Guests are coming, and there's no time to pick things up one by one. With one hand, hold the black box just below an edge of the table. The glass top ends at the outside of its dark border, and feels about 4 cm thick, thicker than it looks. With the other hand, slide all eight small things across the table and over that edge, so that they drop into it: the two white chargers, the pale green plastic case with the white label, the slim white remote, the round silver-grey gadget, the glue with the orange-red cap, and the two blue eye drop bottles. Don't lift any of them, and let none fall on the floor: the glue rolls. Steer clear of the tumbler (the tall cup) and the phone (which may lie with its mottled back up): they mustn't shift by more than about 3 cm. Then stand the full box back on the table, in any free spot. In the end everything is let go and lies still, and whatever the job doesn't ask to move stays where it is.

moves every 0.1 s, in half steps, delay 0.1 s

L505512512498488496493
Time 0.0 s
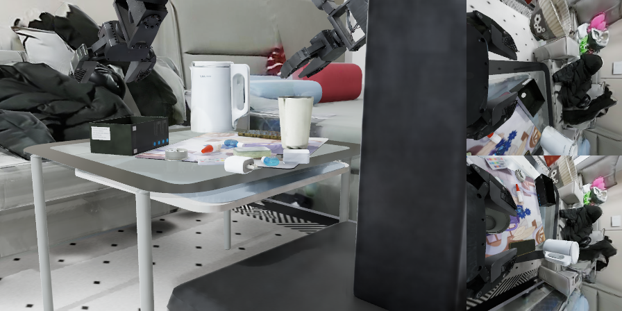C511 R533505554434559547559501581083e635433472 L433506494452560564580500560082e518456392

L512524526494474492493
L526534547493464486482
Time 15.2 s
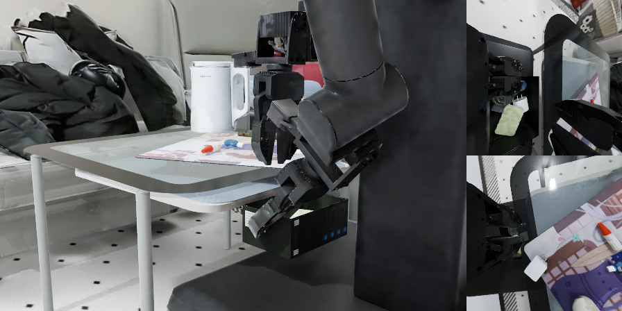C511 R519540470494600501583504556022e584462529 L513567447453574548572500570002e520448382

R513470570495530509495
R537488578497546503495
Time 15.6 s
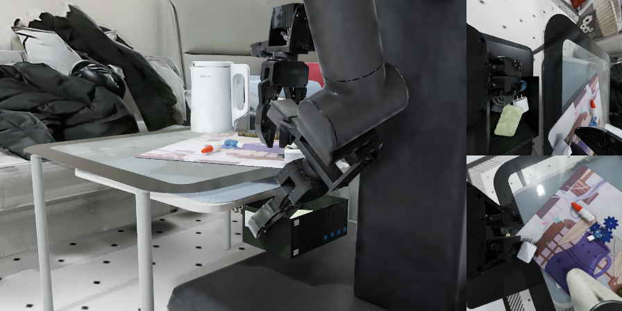C511 R521535484489599501592510538019e594459536 L513567447453574548572500570002e520448382

R554498575497550500495
R551498575497550500500
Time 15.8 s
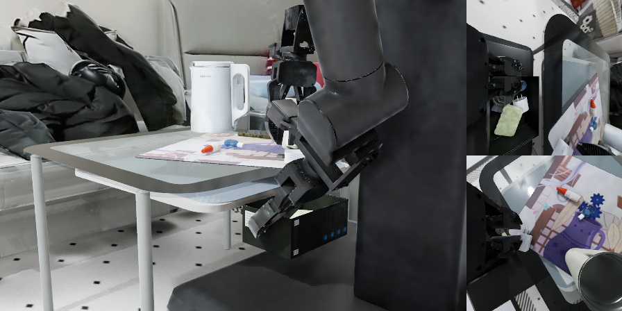C511 R528535494489599502598511515015e604456537 L513567447453574548572500570002e520448382

R542500558497538500500
R530498542497528500500e541482496
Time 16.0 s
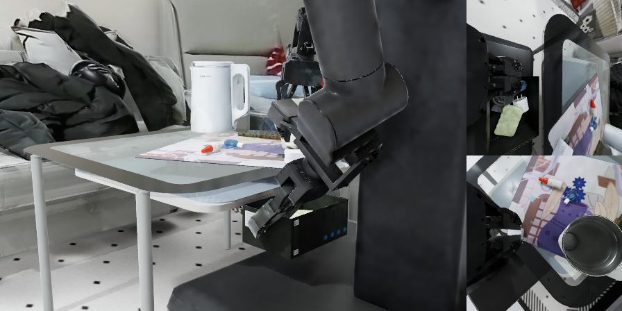C511 R533535502489599503599511498013e610453538 L513567447453574548572500570002e520448382

R515498519499514499500e524492491
R507498504
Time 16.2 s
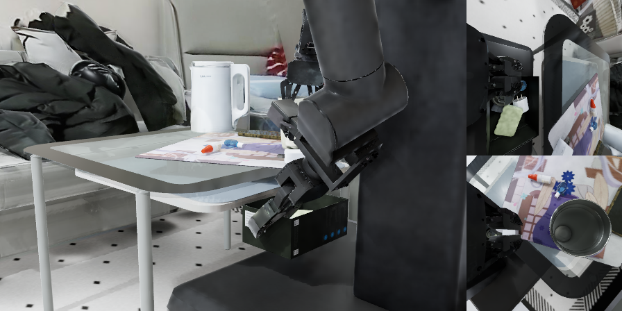C511 R535535505489599503599511490013e614451538 L513567447453574548572500570002e520448382

hold
hold
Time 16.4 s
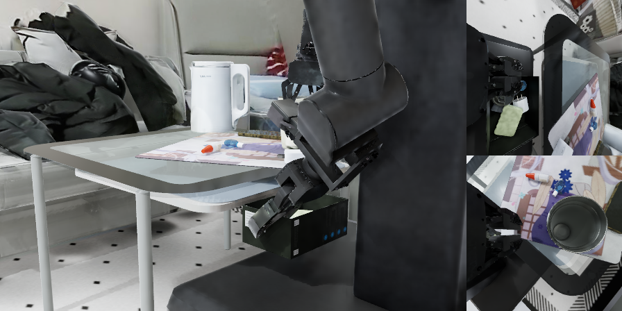C511 R536535506490599504599510489013e614451537 L513567447453574548572500570002e520448382

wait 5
R500518500500500494500
R500534500501500490500
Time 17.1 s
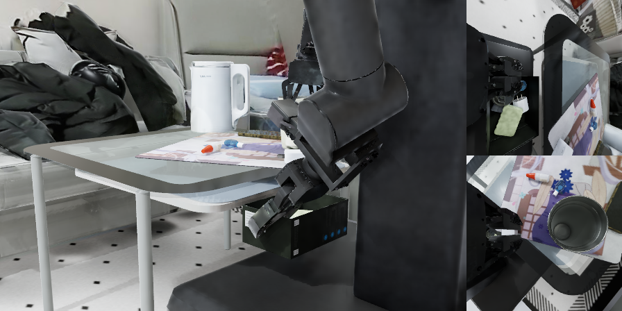C511 R536535505491600503599510489013e614452537 L513567447453574548572500570002e520448382

R499544504502500486500
R499544504500500484500
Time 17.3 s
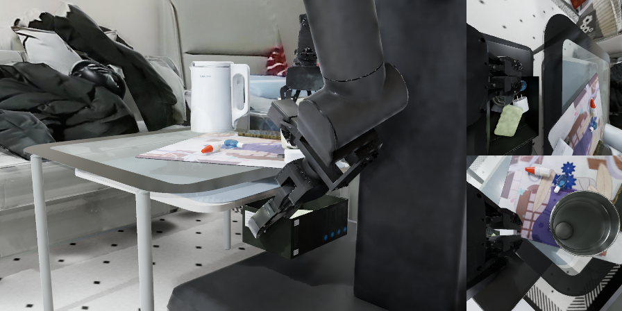C511 R536539505495600503599505489013e612453536 L513567447453574548572500570002e520448382

R495526490501502493500
R496508475
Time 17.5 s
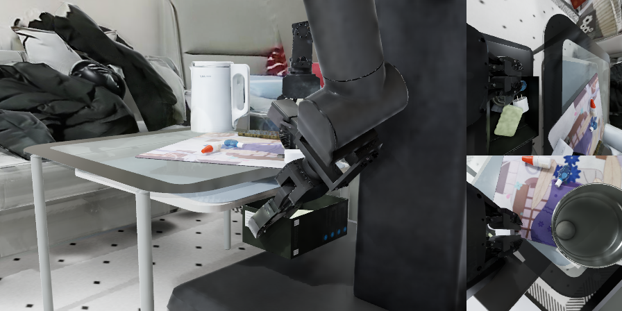C511 R535543505499600503599501489013e609455534 L513567447453574548572500570002e520448382

R497502452
R497504444499502499500
